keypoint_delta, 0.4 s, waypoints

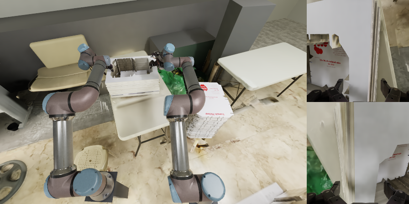R -1 774 1009, -37 86 35, -93 -36 -9, 88. L -431 779 969, 34 92 21, -93 36 -9, 77. Camera 958, -2 79 62, 100 2 0

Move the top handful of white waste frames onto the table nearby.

R494515504500500500500500500 L505515502503499499495503499
